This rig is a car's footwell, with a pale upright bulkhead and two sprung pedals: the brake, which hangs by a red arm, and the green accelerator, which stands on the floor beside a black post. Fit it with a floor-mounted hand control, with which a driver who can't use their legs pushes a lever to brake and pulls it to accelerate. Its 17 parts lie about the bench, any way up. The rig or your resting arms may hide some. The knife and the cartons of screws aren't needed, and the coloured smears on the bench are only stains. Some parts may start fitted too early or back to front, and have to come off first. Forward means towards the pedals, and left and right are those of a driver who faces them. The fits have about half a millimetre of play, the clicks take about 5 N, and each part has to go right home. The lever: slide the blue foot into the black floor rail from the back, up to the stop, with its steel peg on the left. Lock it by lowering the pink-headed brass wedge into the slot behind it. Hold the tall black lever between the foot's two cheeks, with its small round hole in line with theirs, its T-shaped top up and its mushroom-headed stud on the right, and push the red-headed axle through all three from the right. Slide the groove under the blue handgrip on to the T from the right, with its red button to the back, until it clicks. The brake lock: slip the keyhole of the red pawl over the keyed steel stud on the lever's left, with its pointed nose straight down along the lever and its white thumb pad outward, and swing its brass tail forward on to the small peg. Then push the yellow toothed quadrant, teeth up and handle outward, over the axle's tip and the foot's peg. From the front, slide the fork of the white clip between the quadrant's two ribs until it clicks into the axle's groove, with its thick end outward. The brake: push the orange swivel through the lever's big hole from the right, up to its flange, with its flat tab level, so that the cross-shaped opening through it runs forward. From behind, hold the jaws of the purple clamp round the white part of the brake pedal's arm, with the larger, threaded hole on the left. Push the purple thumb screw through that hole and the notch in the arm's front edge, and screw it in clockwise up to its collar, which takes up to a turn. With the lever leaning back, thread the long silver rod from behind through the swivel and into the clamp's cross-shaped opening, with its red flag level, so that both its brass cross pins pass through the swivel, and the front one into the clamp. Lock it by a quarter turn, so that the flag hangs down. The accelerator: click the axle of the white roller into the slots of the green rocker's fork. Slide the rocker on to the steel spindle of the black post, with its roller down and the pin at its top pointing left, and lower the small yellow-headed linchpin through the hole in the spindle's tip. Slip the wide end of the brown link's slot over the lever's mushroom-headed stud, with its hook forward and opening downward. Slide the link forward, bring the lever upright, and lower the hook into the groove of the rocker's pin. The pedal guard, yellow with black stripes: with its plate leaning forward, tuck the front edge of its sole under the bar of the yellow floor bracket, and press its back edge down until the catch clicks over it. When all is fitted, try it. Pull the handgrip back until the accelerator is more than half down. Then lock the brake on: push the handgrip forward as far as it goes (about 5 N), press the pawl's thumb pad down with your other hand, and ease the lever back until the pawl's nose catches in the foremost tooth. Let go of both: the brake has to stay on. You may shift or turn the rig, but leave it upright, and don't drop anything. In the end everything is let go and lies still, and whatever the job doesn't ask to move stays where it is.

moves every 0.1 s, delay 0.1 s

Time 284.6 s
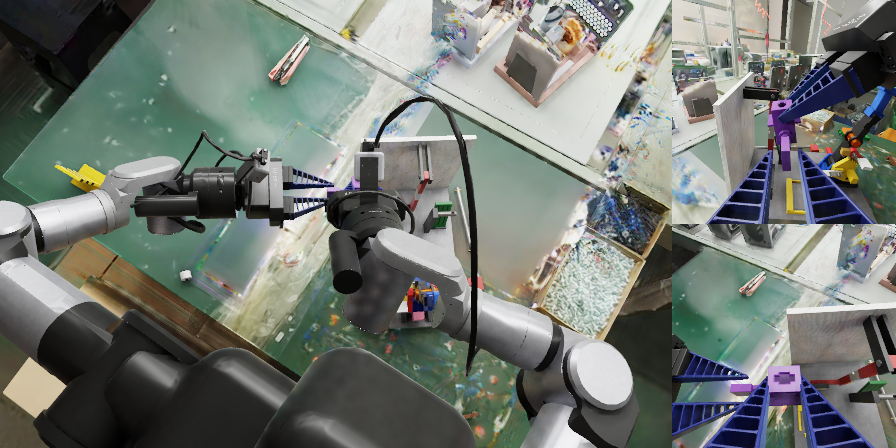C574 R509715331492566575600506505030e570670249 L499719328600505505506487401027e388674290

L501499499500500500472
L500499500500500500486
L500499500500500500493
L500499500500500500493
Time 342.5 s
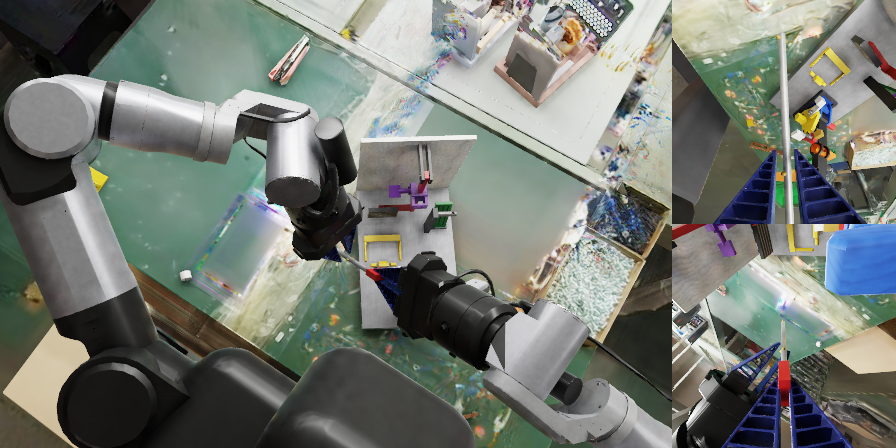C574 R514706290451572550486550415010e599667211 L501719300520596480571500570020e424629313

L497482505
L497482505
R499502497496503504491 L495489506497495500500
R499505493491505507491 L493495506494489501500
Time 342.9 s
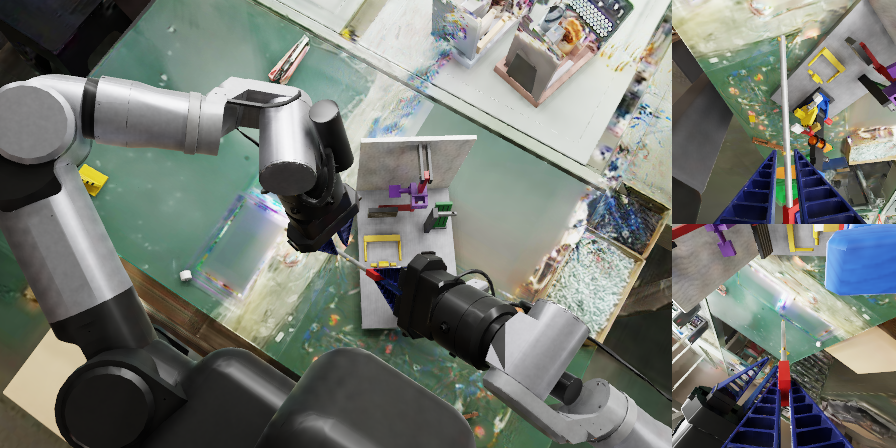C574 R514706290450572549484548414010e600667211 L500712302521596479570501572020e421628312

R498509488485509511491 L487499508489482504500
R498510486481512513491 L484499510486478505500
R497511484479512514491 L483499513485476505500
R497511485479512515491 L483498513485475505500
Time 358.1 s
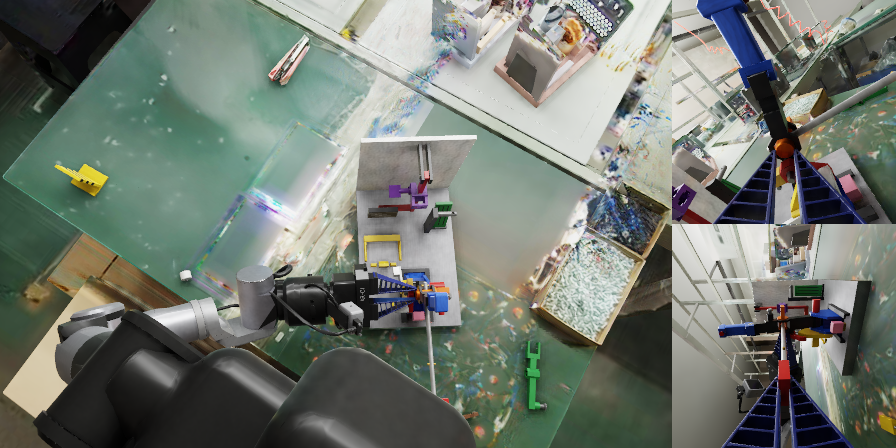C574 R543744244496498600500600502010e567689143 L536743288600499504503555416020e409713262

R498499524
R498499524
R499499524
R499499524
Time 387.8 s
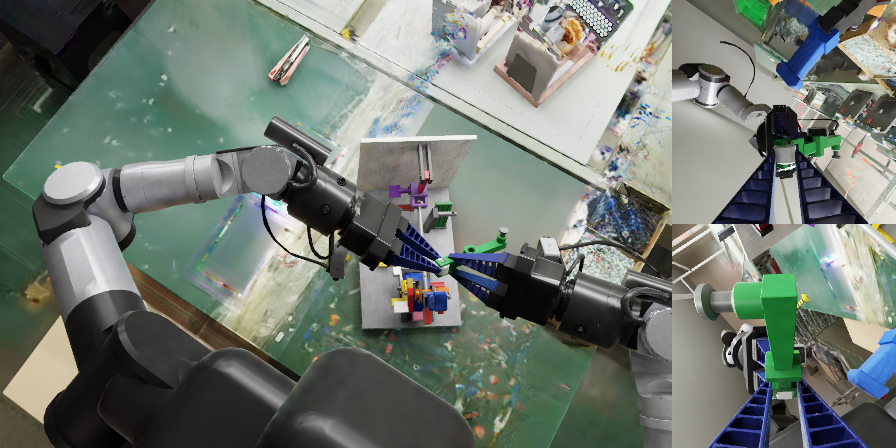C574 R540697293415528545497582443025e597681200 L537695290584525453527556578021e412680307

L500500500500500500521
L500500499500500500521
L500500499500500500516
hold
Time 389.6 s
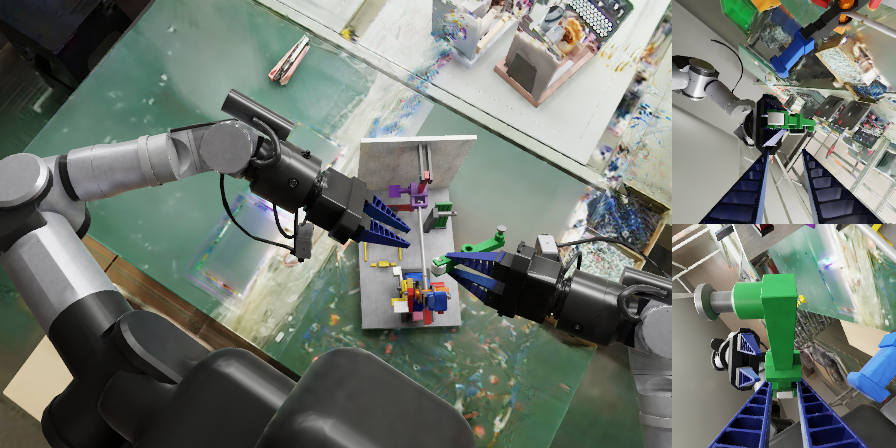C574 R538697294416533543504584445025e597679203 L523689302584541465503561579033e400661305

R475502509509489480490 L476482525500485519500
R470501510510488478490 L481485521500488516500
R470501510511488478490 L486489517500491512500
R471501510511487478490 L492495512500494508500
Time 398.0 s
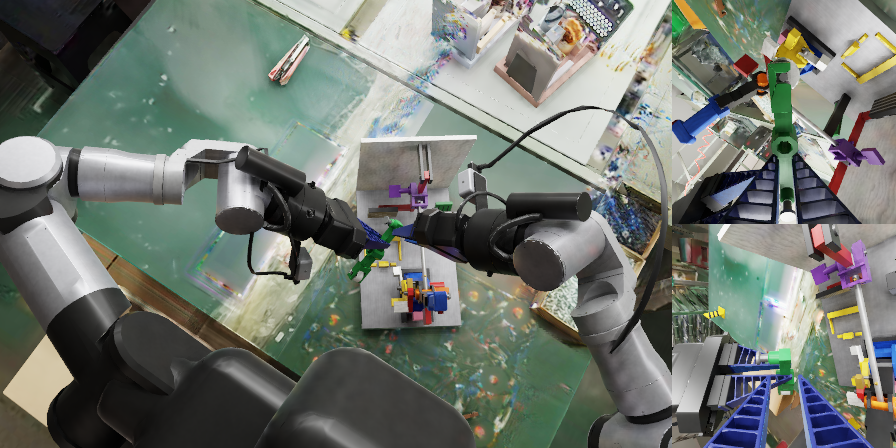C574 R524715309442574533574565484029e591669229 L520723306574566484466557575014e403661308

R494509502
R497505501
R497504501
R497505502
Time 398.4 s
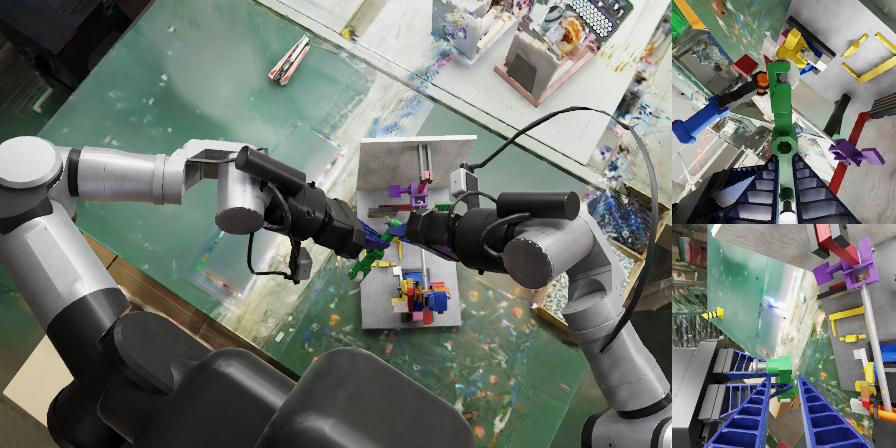C574 R522718310442574533574565484029e589670231 L520723306574566484466557575014e403661308

R496506502
R498504501
R497504501
R497505501
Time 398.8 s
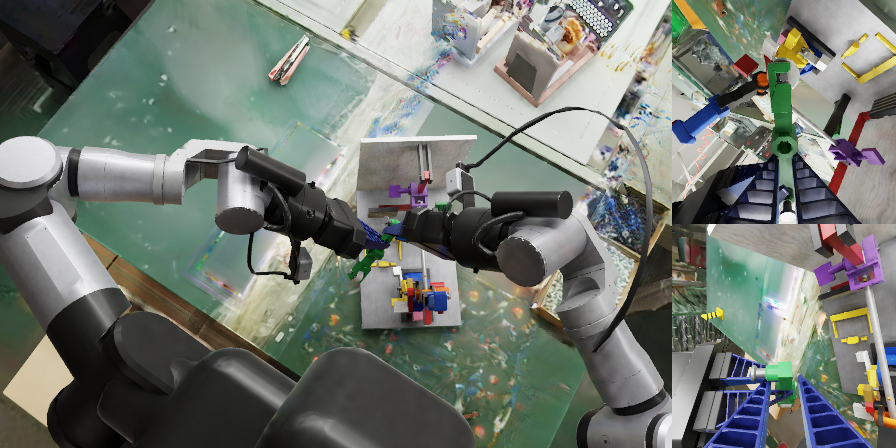C574 R521720311442574533574565484029e589671231 L520723306574566484466557575014e403661308

R498503500500501500471
R500501500500501500471
R500500499500500500485
R499500499500500500489
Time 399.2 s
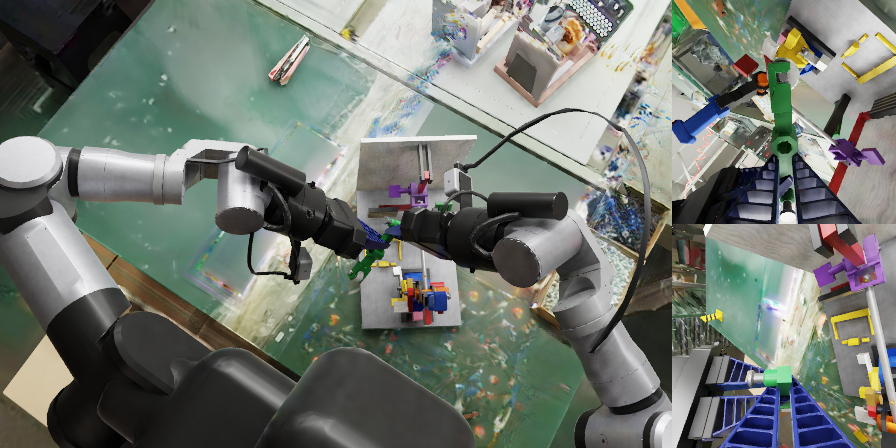C574 R521720311442574534574565483012e588671231 L520723306574566484466557575014e403661308

R499500499500500500489
R500500499500499500489
hold
hold
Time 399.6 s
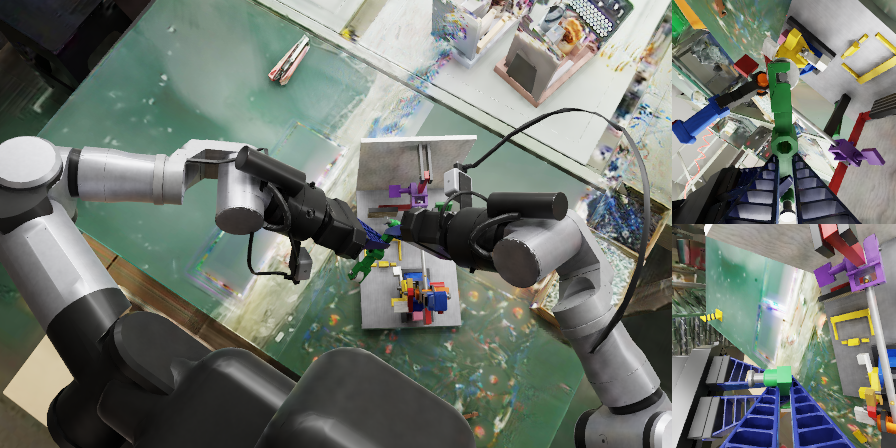C574 R521720311442574534574565484012e588671231 L520723306574566484466557575014e403661308

hold
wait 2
L500500499
L500500499500500500514
L500500500500500500513
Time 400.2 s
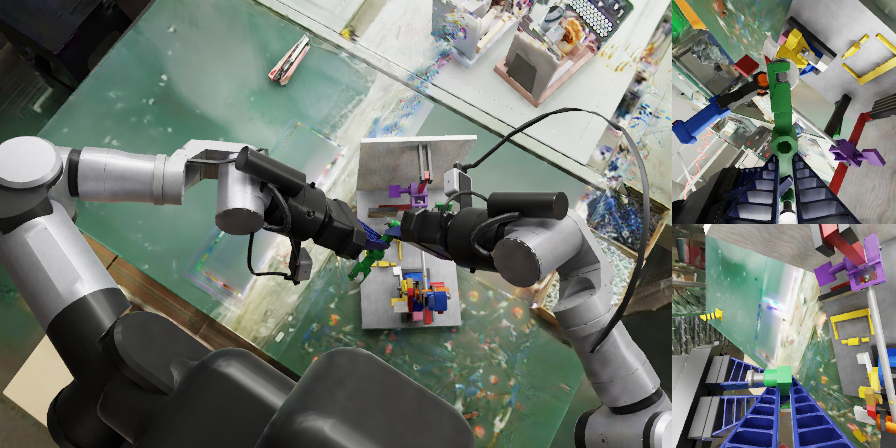C574 R521721311442574533574565484012e588671231 L520723305574566484466557575016e403661308

L500500500500500500510
hold
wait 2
L498498501
L496496501
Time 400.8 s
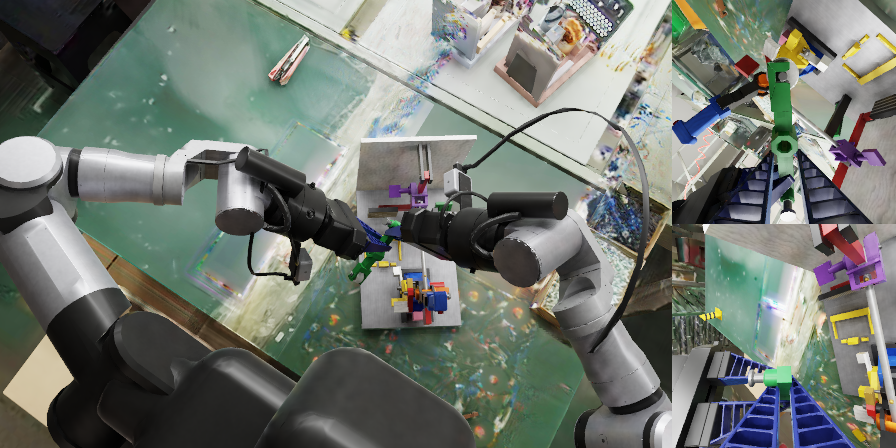C574 R521721311442574533574565484012e588671231 L520723305574566483466557575025e402660308

L493495502
L492494502
L489491503
L487489504
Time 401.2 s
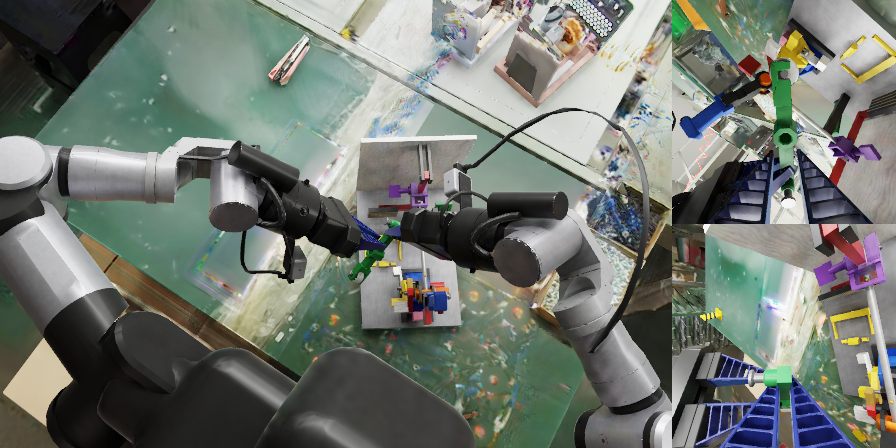C574 R521720311442574533574565484012e588671231 L517720306574566483466557575025e400656306

L486489504
L486489504
R507493504502500497490 L486494506494497501500
R514485508504500494490 L486500508489495502500
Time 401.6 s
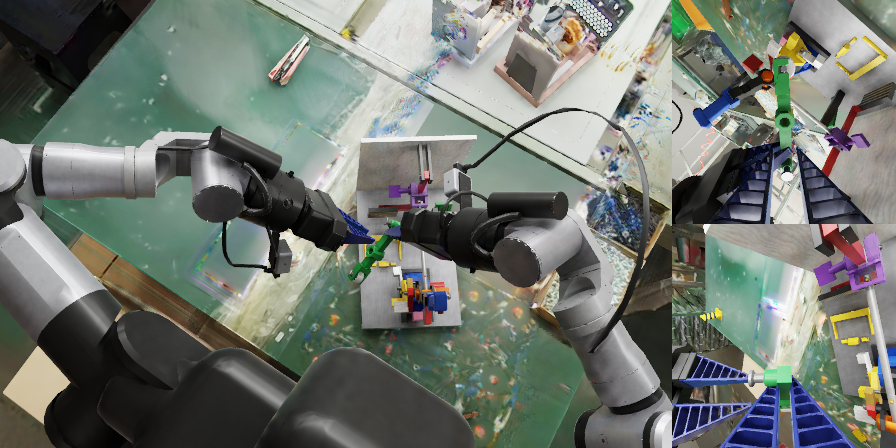C574 R521720311443575534575564484012e589669232 L512716307574565482465560572025e396652303

R528478515508499488490 L480505515482492503500
R537476519510499484490 L475505518476490504500
R543484522511499481490 L473505522474488504500
R545494523511498480490 L473505521474488504500
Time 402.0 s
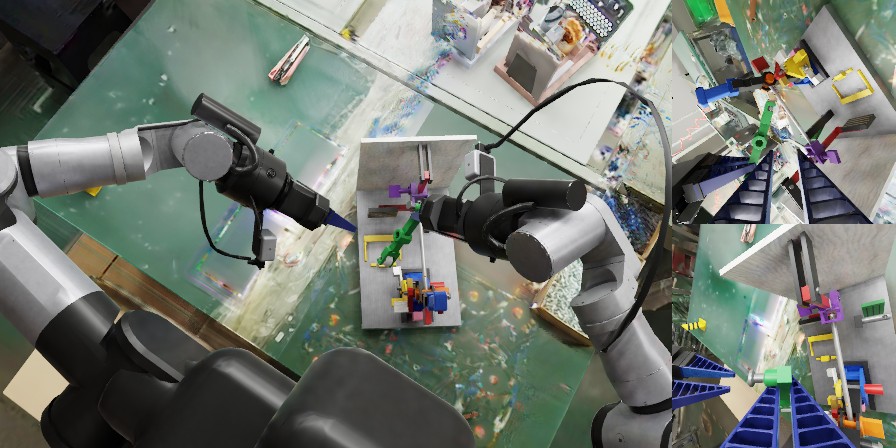C574 R536712318459580543587548493012e590663232 L502717313573561470453577544025e395653302

R545510522511498481490 L473506521474488504500
R545520522511499482490 L473505521474488504500
R540532517509499483490 L477504518478490503500
R537537516508499484490 L480504516482492503500
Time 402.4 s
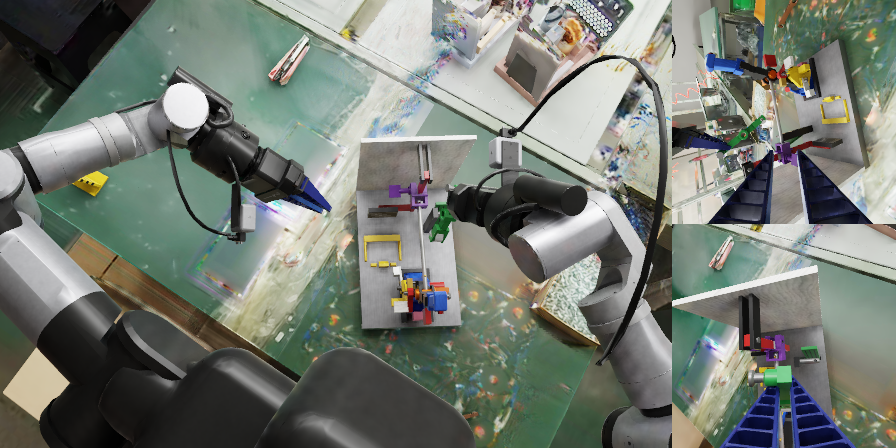C574 R554719328481581556597522501012e591663231 L492719320575553461445583506025e395657302

R532542513507499487490e498524495 L486502512486494502500
R527542512506500489490e496527496 L490502510490495501500
R518535508504500492490 L492501506492497501500
R511527505503500494490 L494501505494497501500
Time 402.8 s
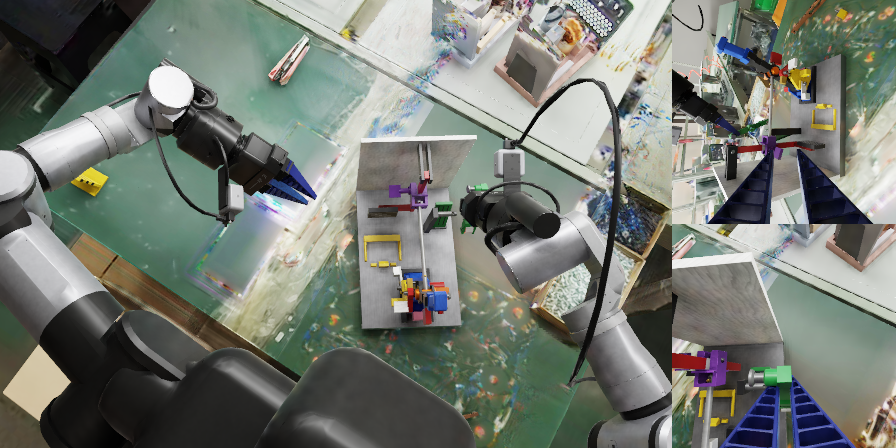C574 R566734333494577563600505503012e590670230 L487720324577548457443581488025e396660303

R504517503502500496490 L497500503497498501500
R499511500
R497505501
R498505500
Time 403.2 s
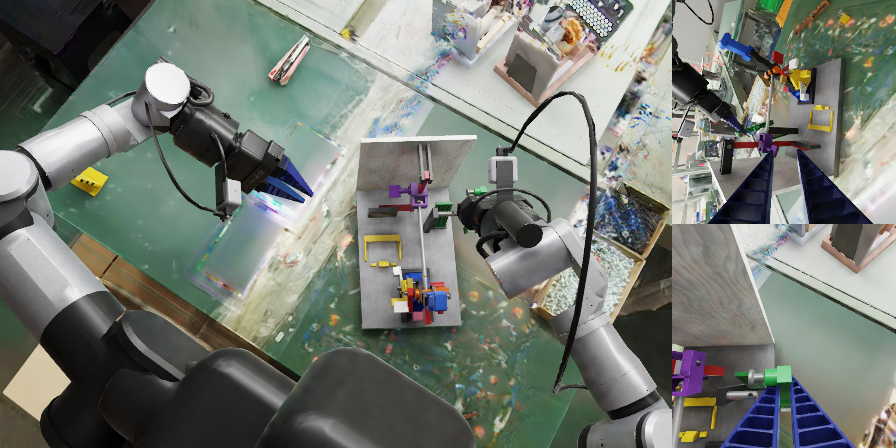C574 R566739334497576564600501504012e589673230 L487720325577547457442580485025e396660303

R494504500
R491504500500500499490
R489503499
R488502499
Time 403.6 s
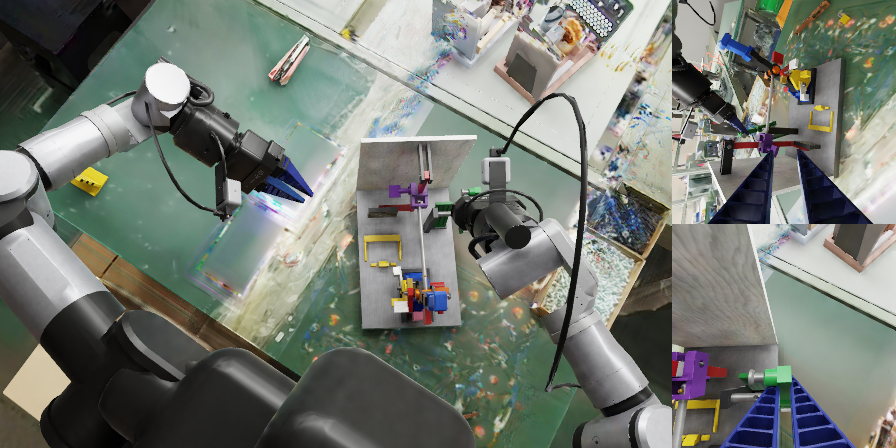C574 R563741334497576565600501503012e588674231 L487720325577547457442580485025e396660303

R493501499
R498501499
hold
hold
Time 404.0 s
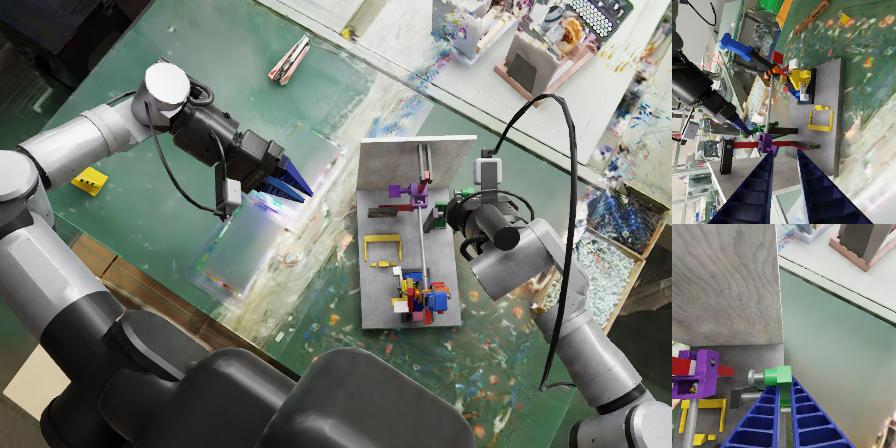C574 R561741334497576565600501504012e587675231 L486720325577547457442580485025e396660303

R501501499
R500502498
R499501499
R499500499
R499500500
hold
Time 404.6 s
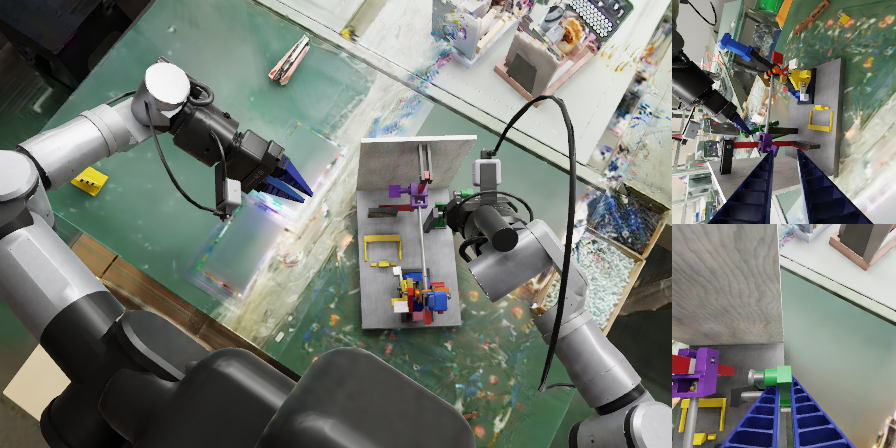C574 R561741334497576564600500503012e587675231 L486720325577547457442580485025e396660303

R499501499
hold
R499500499
R500499500
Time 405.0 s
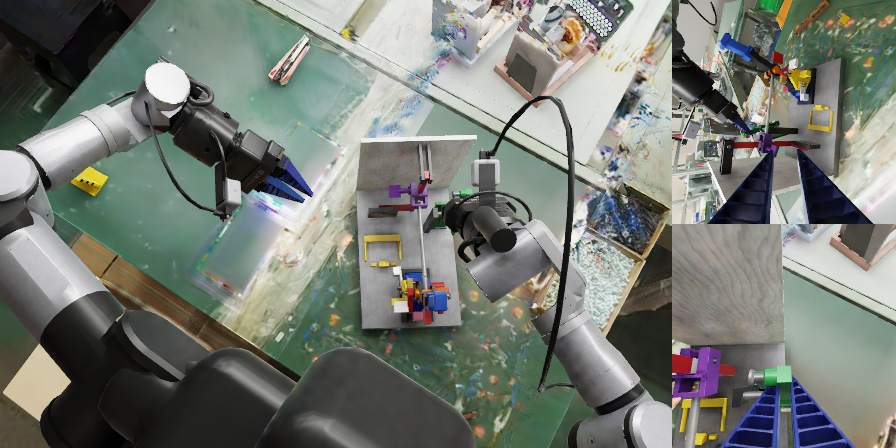C574 R560741334497576565600501503012e587675231 L486720325577547457442580485025e396660303

hold
R500499501
R500500500
R499501500
R498500500
R497500500
R497500499
R496500499
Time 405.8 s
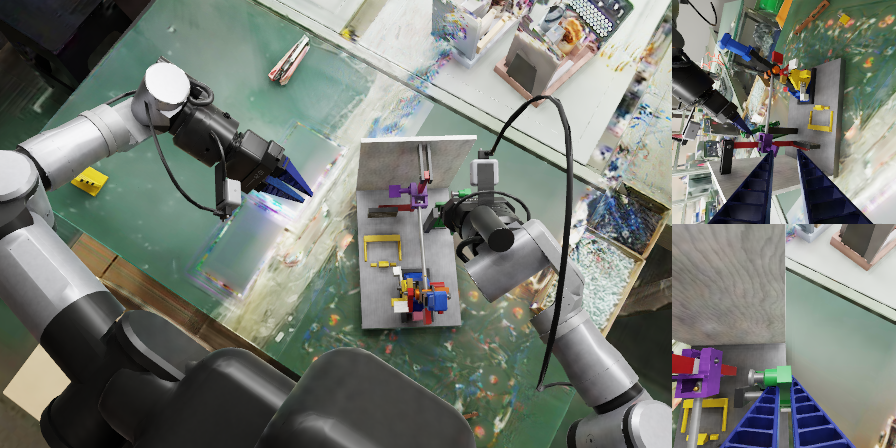C574 R559741334498576564600500503012e587675232 L486720325577547457442580485025e396660303

R498500500
hold
hold
hold
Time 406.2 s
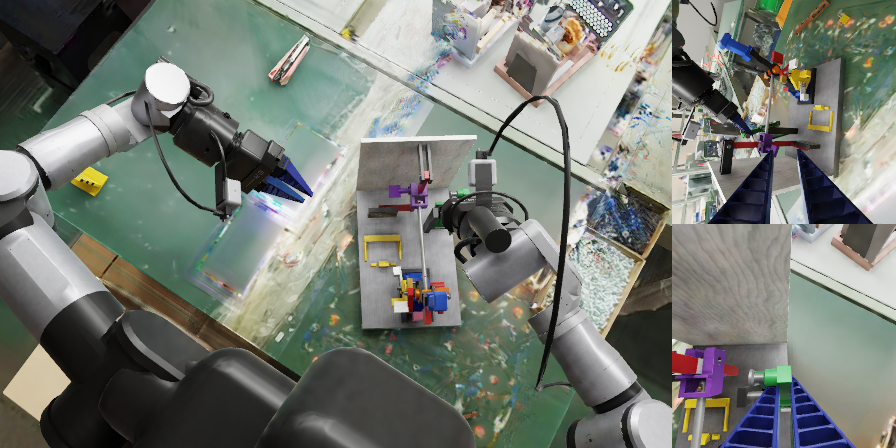C574 R559741334498576565600500503012e586675232 L486720325577547457442580485025e396660303

R493500499
R488500499
R488500499
R491500499
R492500499
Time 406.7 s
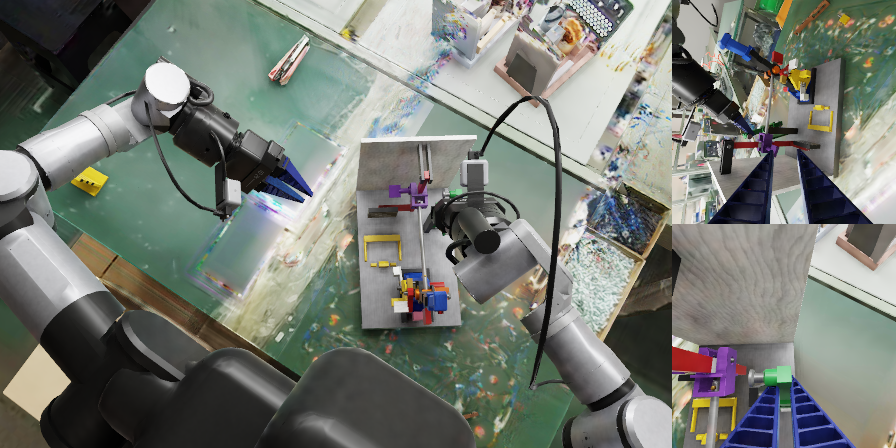C574 R555741333498576565600500503012e585676233 L486720325577547457442580485025e396660303

R492500499
R495500500
R494500500
R494500499
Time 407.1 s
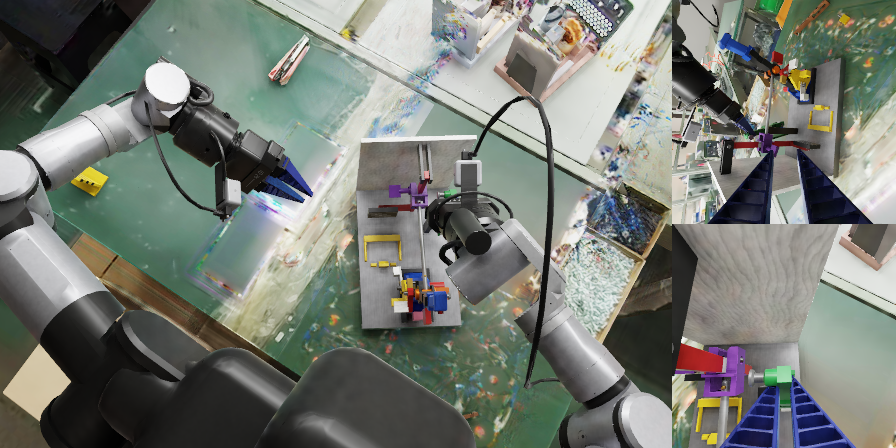C574 R553741333498576564600501503012e584676234 L486720325577547457442580485025e396660303

R495500499
R496500500
R495500500
R497500500
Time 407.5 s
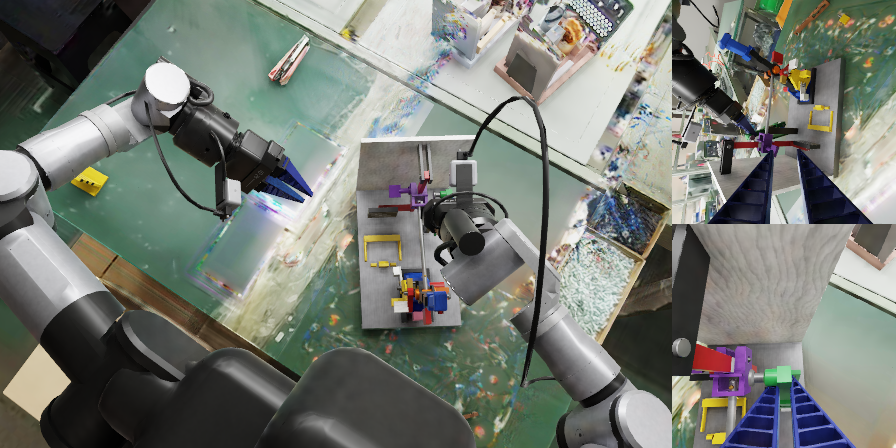C574 R551741333498576564600500503012e584677234 L486720325577547457442580485025e396660303

hold
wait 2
R500499498506500501490
R500497496512500501490
R500498495512500501490
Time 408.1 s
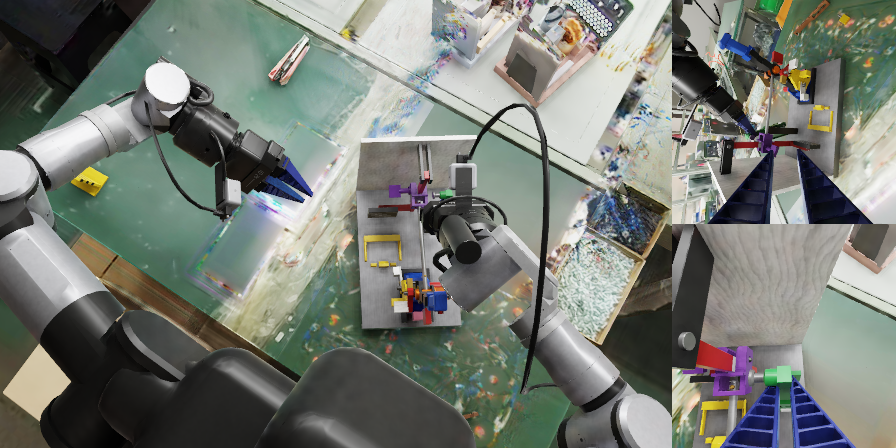C574 R551741333498571571600500503012e585679231 L486720325577547457442580485025e396660303

R500499495510500501490
R500499497505500501490
hold
hold
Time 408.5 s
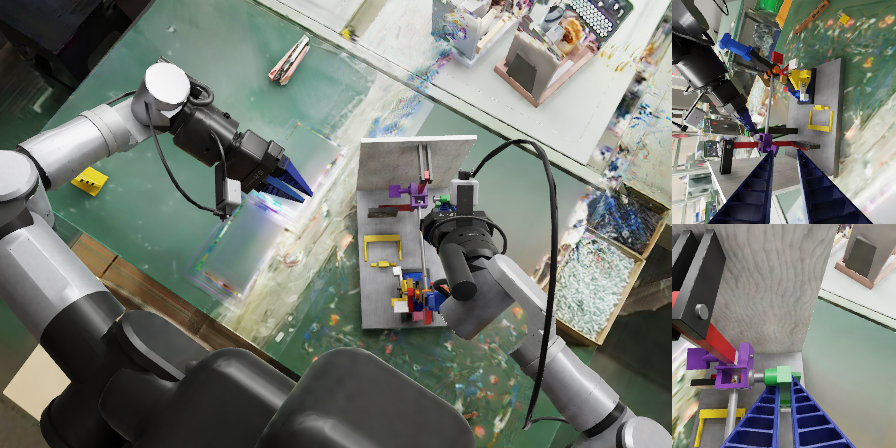C574 R551740332498564577600500503012e587683225 L486720325577547457442580485025e396660303

hold
hold
hold
R500500500500500500514
R500500500500500500513
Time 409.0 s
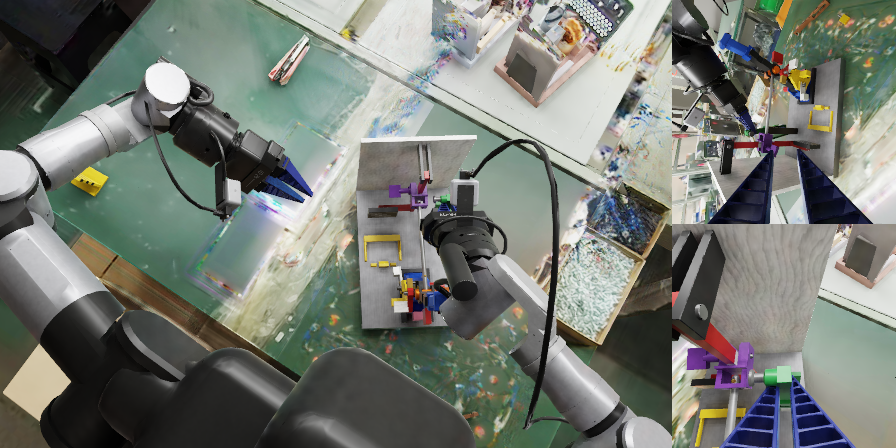C574 R551740332497564576600501503014e587683225 L486720325577547457442580485025e396660303

R501500500500500500510
hold
R502500501
R502500501
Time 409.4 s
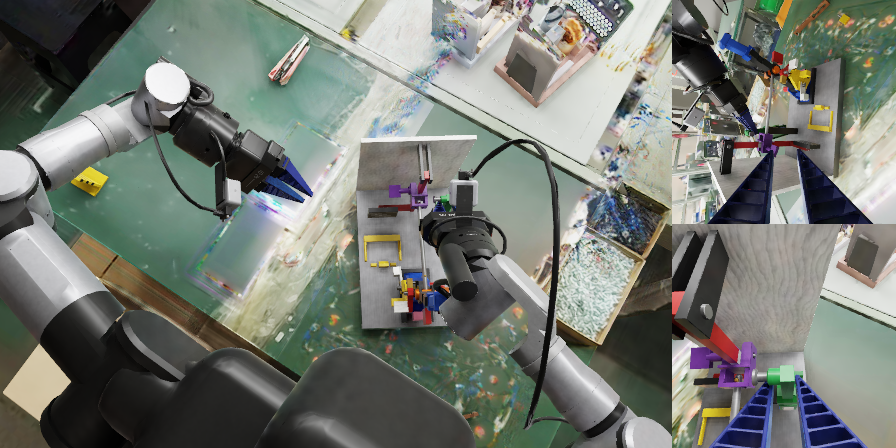C574 R550740332497564576600501503024e588682225 L486720325577547457442580485025e396660303

R502500501
R503498498
R503496495
R502493492
R502492490
R502489486
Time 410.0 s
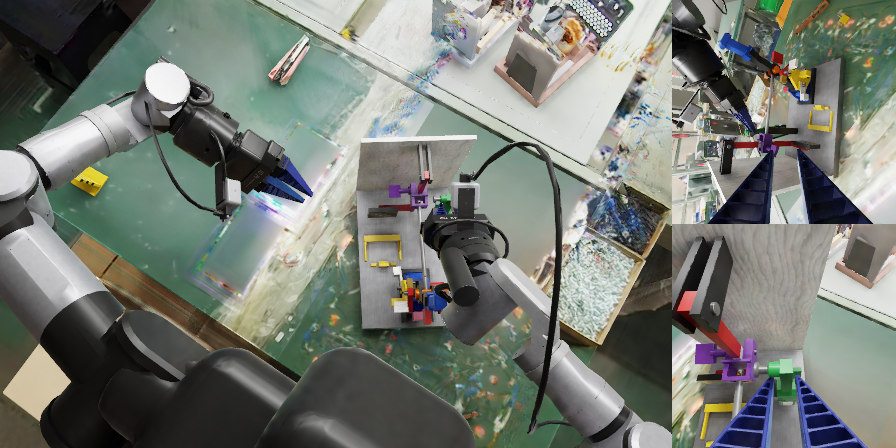C574 R551737329497564577600501503024e589681223 L486720325577547457442580485025e396660303

R502487483
R505492486498504504500 L503503493503505500506
R509498489495508508500 L505507486506510500506
R516500486492513513500 L511511475510517498508
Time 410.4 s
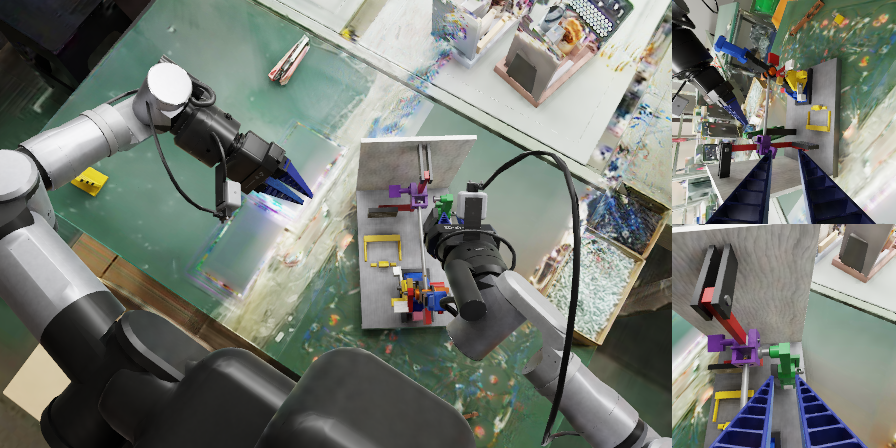C574 R552734322497567574600507497024e592679219 L487721322574550455441580492031e397661304

R519499482490516517500 L513515469513521498506
R521499480489517518500 L515516465514523498508
R522499480488518519500 L515516465515524498505
R524499480488519519500 L515516465515525498506
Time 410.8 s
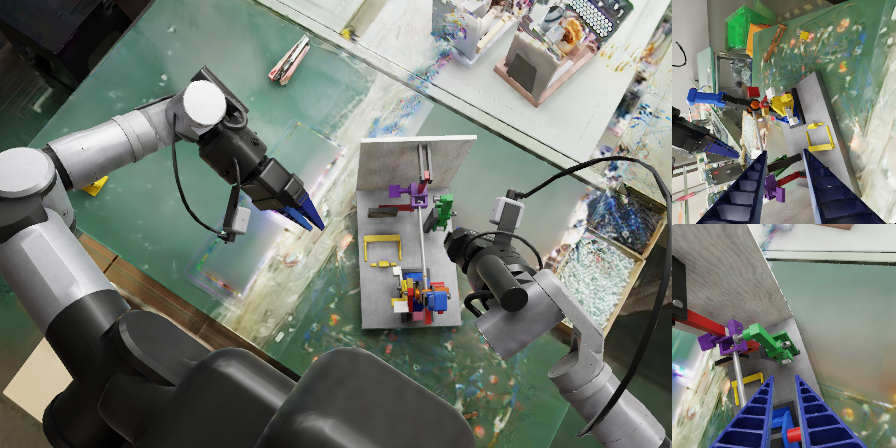C574 R558734314493577563590532471024e595677214 L491729309558559444446579528040e402665306

R524499481489519519500e506499485 L515516465515525498500
R523500480488519519500e505501485 L515516464515524498500
R523500480488519519500 L515516464515524498500
R523499481488518519500 L515515464515525498500
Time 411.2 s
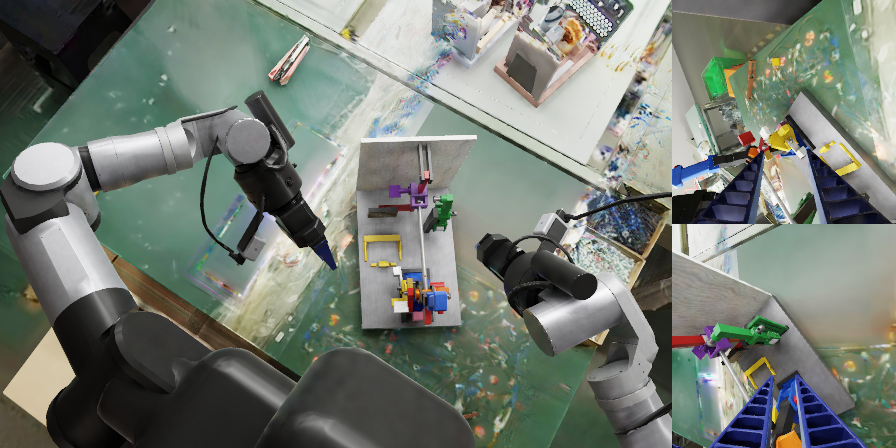C574 R566734305484584552566548443024e598675208 L496737295539572442464569562043e409669310

R523501480488519519500 L515515464515525498500
R524501480488519519500 L515515464515525498500
R523501479488518519500 L514516464514525499500
R524500479488519519500 L514516464514525499500
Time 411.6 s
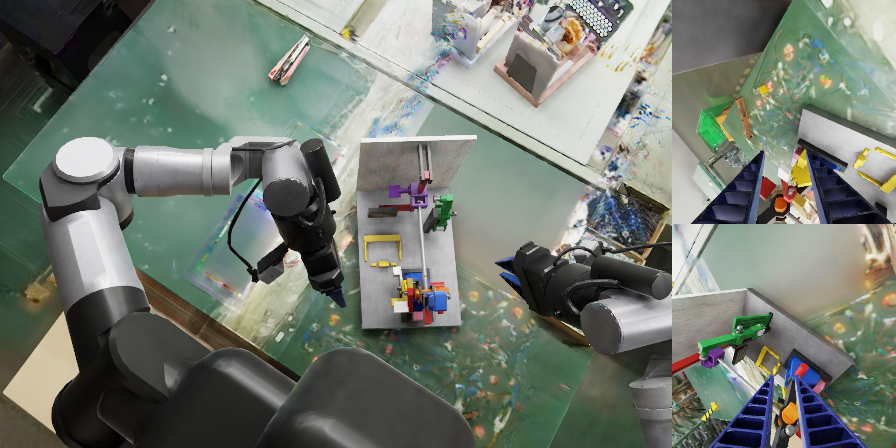C574 R573733296471585543533551421024e599674203 L502744282520584450492552585043e421673313

R523501479487519519500 L514516464515524498500
R523501479487519519500 L514515463515525498500
R523500479487519519500 L513515463514525499500e547520498
R523501479487519519500 L513516464515525499500e551521494
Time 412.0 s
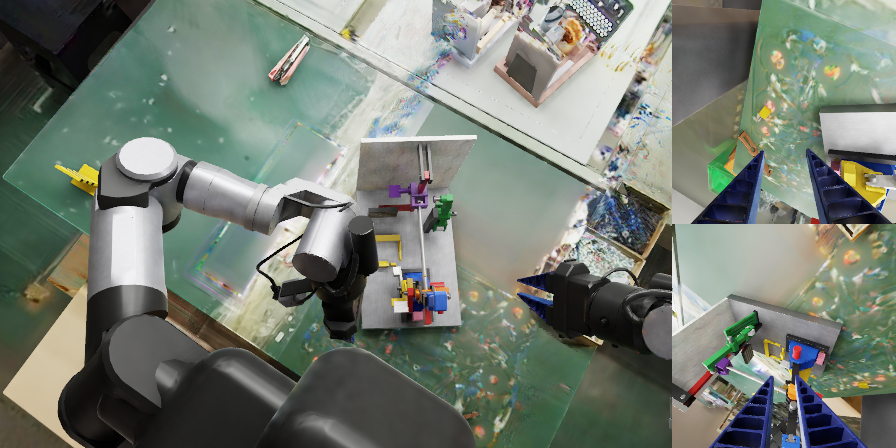C574 R581732287456582538496540408024e600674199 L507751268507594466525531592043e439679314

R522501479488519519500 L513517463515525499500
R519501482490516516500 L513516465514524499500
R517502485491513513500 L512516466514524499500
R513501489493510510500 L510514472512520499500
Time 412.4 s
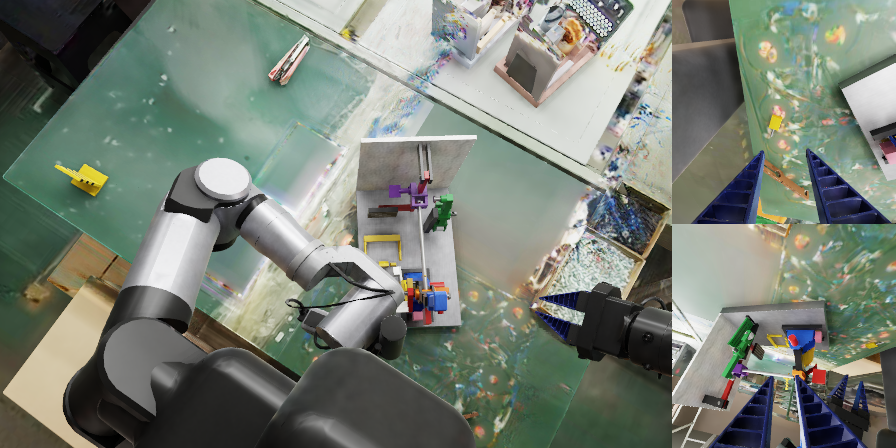C574 R587732280445575537467522408024e600675197 L513759254501599486556511582043e459685309

R510501491495508508500 L508512477510516500500
R507501493496506506500 L506513484508512500500
R505502494496504504500 L505514487505509500500e518508485
R503501497498502502500 L502513493503506500500
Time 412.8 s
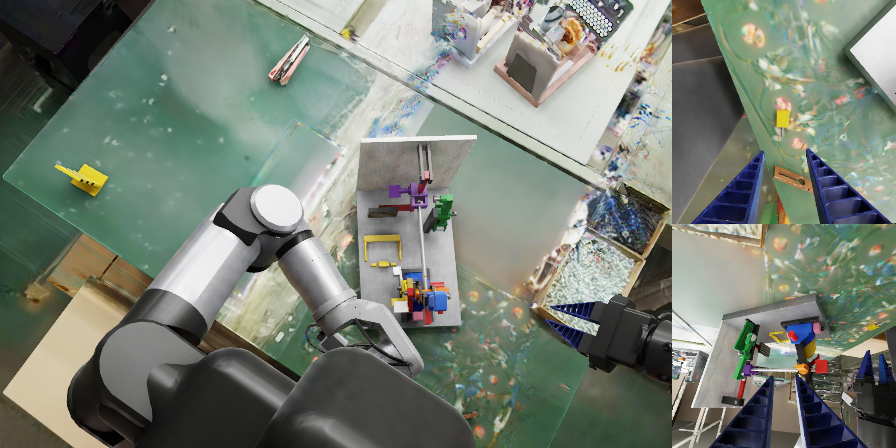C574 R590732277442572538458513410024e600675196 L516764247500600498571501571043e473688302

R502501499 L501511494502504500500
L500506496
L500502496
L500501497
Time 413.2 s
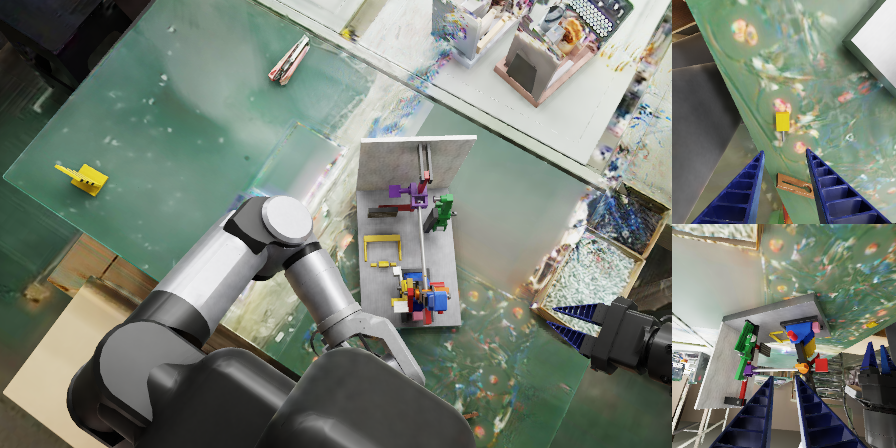C574 R590732276442572538457513411024e600675196 L516767246500600501573499569043e475690299

L500500497
L500500497
L500500497
L500500498
L500500498
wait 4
L500511498
L500520498500501500500
L498515500
L499513500500501501500
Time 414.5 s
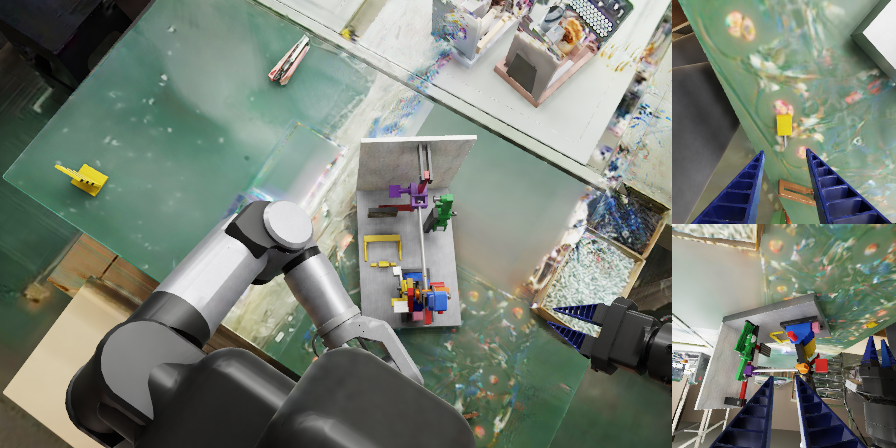C574 R591732276442572538457513411024e600675196 L516772245500600500574500568043e474692298

L501514500
L500514500
L500508500500501500500
L499507500
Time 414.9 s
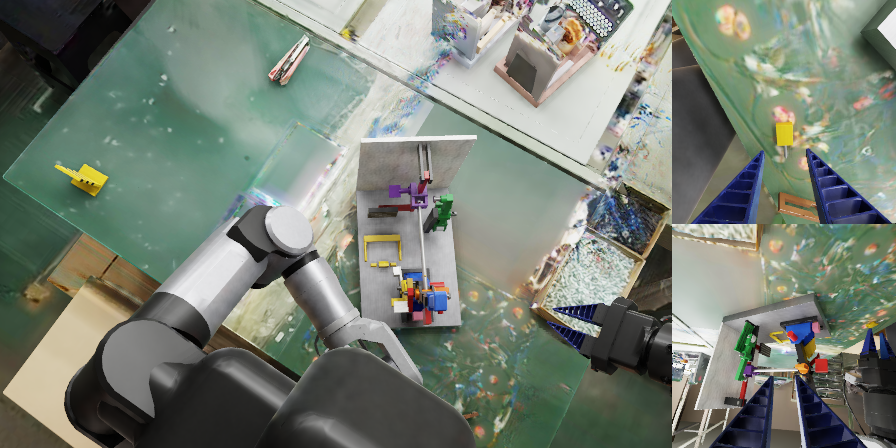C574 R591732276442572538457513411024e600675196 L516777245500600500575500567043e474693297

L500507501
L499507500
L500506500e497507496
L500504500e497506497
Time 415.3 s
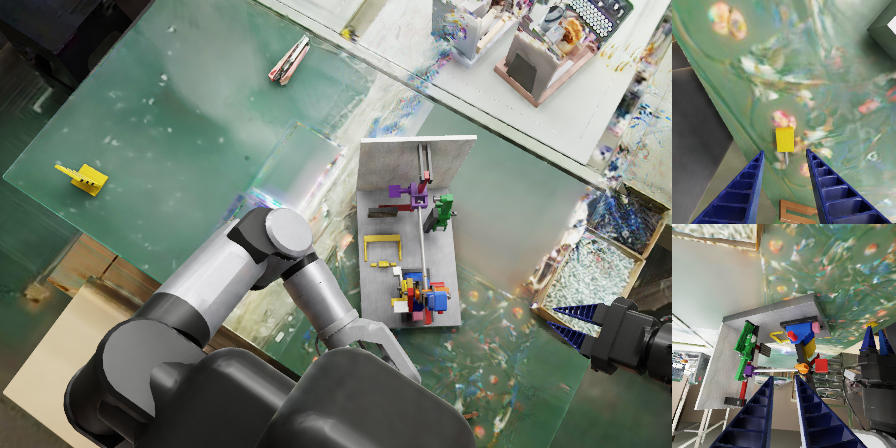C574 R591732276442572538457513411024e600675196 L516779245500600500575500566043e473694296

L500504500
L501504500
L500505500
L500504500
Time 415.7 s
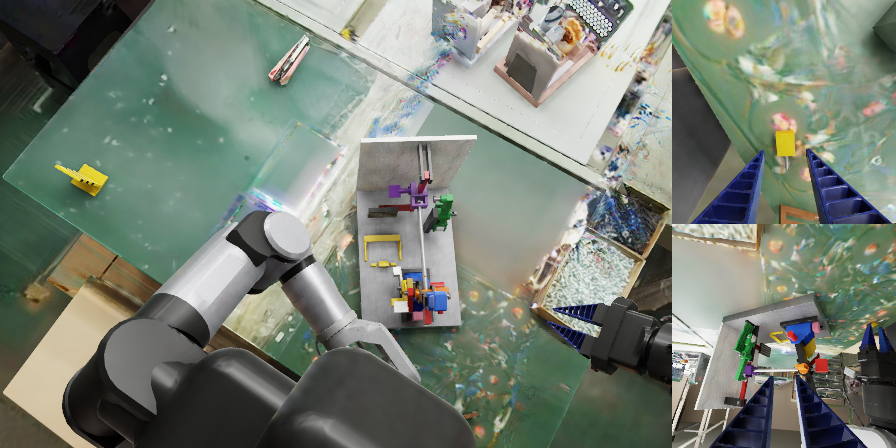C574 R591732276442572538457513411024e600675196 L516781245500600500575500566043e473696295

L500502501500500500460
L500501500500500500460
L500501501501500500471
L500500501501500500484
